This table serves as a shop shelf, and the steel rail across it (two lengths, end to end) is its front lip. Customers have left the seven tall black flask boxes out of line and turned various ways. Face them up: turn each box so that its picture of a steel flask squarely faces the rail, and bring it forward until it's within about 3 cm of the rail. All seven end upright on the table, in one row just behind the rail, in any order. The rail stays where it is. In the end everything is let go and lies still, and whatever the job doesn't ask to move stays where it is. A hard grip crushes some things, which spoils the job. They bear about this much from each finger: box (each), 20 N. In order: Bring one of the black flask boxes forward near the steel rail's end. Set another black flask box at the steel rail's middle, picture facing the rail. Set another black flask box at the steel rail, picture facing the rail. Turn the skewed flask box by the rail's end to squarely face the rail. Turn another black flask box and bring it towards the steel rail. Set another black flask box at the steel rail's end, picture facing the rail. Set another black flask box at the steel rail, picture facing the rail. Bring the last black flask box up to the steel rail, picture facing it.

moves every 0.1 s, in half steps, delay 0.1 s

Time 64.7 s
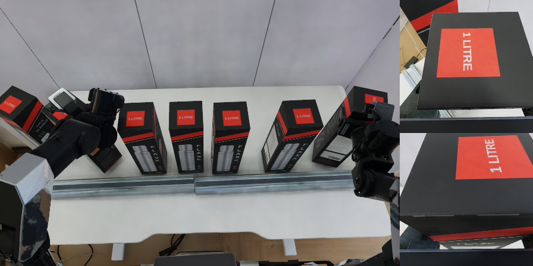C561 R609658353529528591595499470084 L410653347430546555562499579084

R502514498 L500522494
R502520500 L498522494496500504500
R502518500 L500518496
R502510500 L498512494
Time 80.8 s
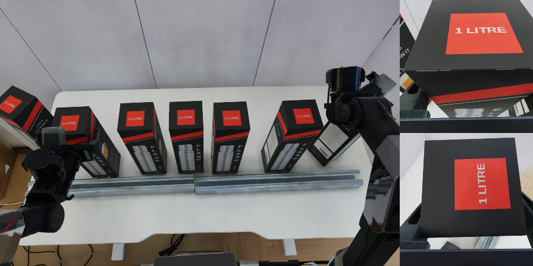C561 R609654351568561541553498415096 L414659340496527596600501504096

R473432487 L504490426
R473428487 L504490424
R482452493 L502494450
R490476498502484500500 L483494473498506498500
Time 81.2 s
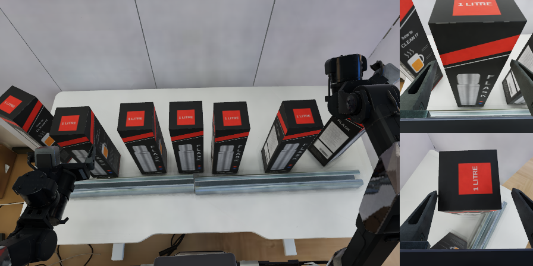C561 R604641348567561542553500415096 L415658327496526596600501504096

R494488496498468498500 L465500482494512500500
R499486486502464498500 L445494487496508500500
R503484480506466498500 L442490493498508500500
R505494478506468498500 L442494499498508502500
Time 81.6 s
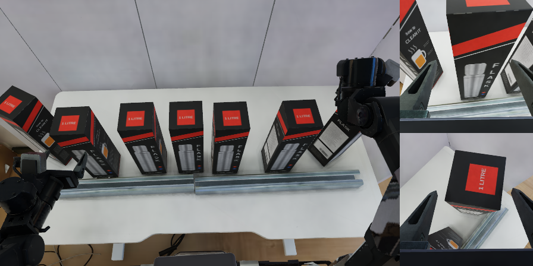C561 R602638348557560556571499429096 L410658323506530595600500494096

R509502478504468496500 L440496501498508500500
R511508477504466496500 L442500505496510500500
R513510475506466498500 L439502509496508500500
R517512473506468498500 L441500513498508500500
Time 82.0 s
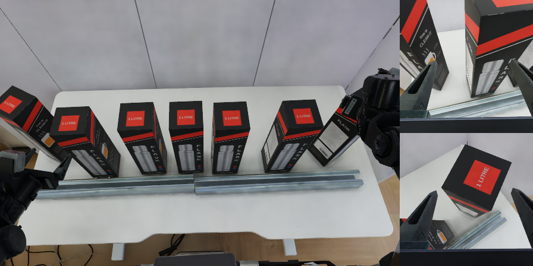C561 R602638345541557571587499451096 L401657323516531594599500483096

R519514475508468496500 L443500515498510500500
R519520475508468496500 L445502515498510500500
R521524475506470498500 L447502517500510500500
R523524477506470498500 L447502519500510498500
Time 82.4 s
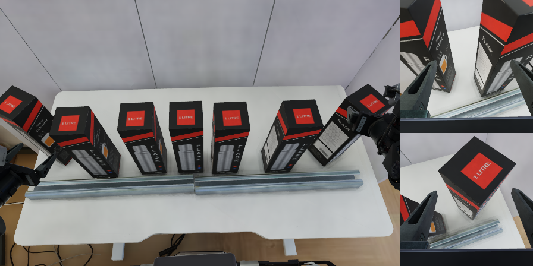C561 R604641341520552583597500476096 L391657326524532591597501474096

R525524479508470498500 L447502521500510498500
R527526481510470500500 L449500522500510500500
R527528483508470500500 L451500522500512498500
R531528485508470500500 L451500524502510498500
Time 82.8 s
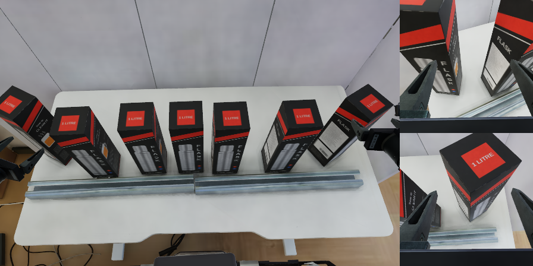C561 R607645337498546589600500502096 L383657330533532589594501465096

R531532489508470502500 L449502524502510498500
R532534492510470502500 L451502524502510498500
R532534494510470504500 L451502526502508498500
R524526497504486504500 L469502515
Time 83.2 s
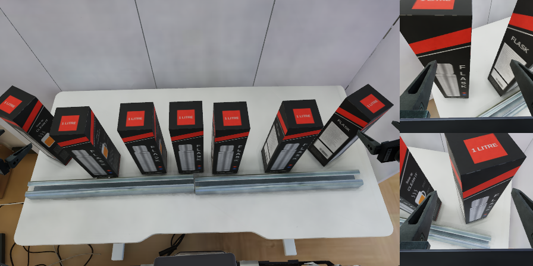C561 R610650335475538589596499528096 L374657334541530586590500457096

R524522501504488504500 L471502513502504498500
R516514501508480502500 L471500513502506498500
R524522503506484504500 L467502516502504498500
R516516503502492504500 L480504509
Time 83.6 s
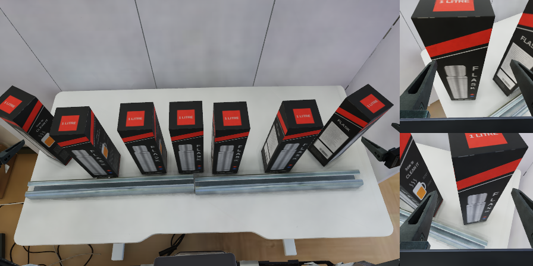C561 R613654334462533586592499540096 L369657337545528585588500453096

R514510503502492504500 L484500507502502500500
R510506502506490502500 L484500507
R516510505504492504500 L482500507502502500500
R512512503504490504500 L484502507
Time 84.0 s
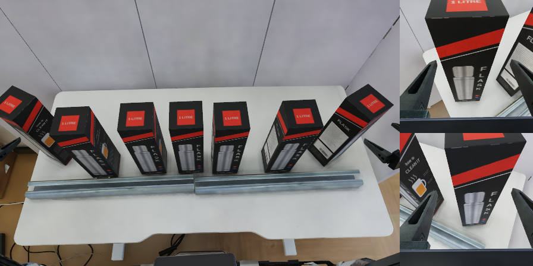C561 R615655335455530584588500547096 L367657339547527584587501451096

R514512505504490502500 L482502507500502498500
R514512505504492502500 L484500507
R510508502 L486502503
R506504500 L492500502
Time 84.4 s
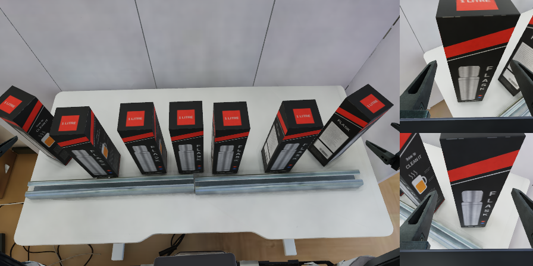C561 R617657335449527582585500552096 L364657341548527583587500450096

L496500500
hold
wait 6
R497502514498498500500 L506502494500496500500
R493504528 L513506489500492502500
